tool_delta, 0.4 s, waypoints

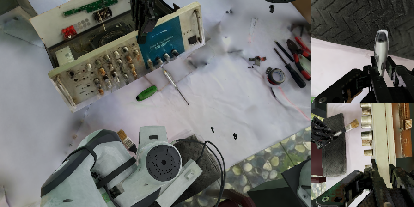R -41 714 422, -15 81 -57, -39 48 78, 19. L -28 904 114, -13 98 12, -69 0 -72, 20. Camera 974, 0 95 31, 100 0 0

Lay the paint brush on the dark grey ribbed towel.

R507492493501501500481 L549521488497501481480
